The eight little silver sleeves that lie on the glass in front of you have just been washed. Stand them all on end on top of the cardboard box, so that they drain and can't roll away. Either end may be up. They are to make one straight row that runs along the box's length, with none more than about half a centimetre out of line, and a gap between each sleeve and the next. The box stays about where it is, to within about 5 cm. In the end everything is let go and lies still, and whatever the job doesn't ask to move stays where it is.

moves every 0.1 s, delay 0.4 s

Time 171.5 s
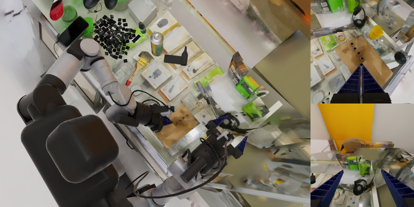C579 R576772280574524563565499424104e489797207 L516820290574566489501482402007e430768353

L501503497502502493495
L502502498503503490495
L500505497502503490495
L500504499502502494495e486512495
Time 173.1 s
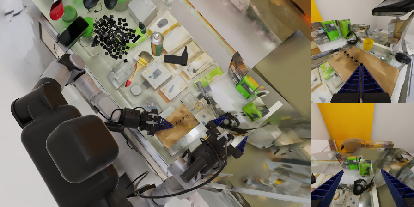C579 R576772280574524563565499424104e489797207 L518825286595525483483500402008e408787344

L502498501
hold
hold
hold
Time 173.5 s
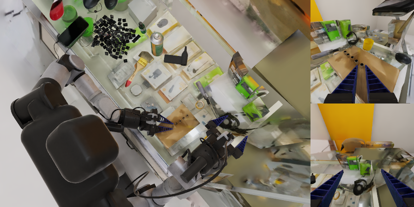C579 R576772280574524563565499424104e489797207 L518825286596524484483500401022e407787344

L498495500501501501500
L495492500501501502500
L491489502502501506500
L488487504503502510500
L490487506503502508500
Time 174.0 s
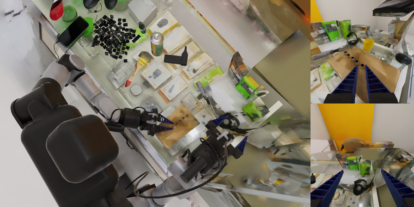C579 R576772280574524563565499424104e489797207 L518824286596525484483500401022e408786345

L490493507503502506500
L489498509502502506500
L490498510502501506500
L490498510503501506500
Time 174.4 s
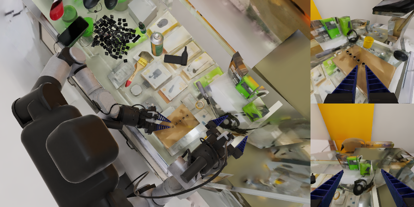C579 R576772280574524563565499424104e489797207 L515820288592535483482501402022e410780351

L493498506502501504500
L493500507501501503494e495492506
L491503510502501505494e494490507
L490503512502501506500
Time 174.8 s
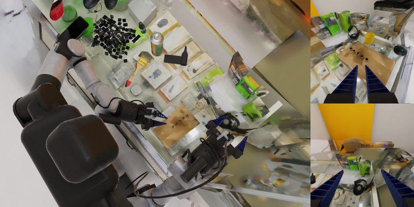C579 R576772280574524563565499424104e489797207 L511819292588544483479503402022e411773356

L491501511502501505500
L491501511502501505500
L492502510502501505500
L492503510502501505500
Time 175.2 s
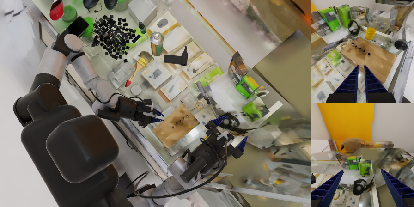C579 R576772280574524563565499424104e489797207 L507820296585550483478504403017e411768359

L491504510502501506500
L491505511502501506500
L492504511502502505500
L491505511502502506500
